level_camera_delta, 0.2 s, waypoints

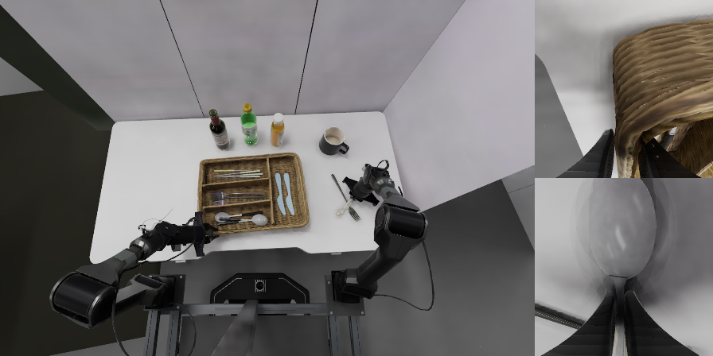R 346 996 291, 0 100 -1, 75 -1 -66, 6. L -182 944 142, 52 84 16, -9 -13 99, 17. Camera 1012, 1 94 35, 100 -1 0

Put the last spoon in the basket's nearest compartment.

R500471500500500500494 L500500500500500499491
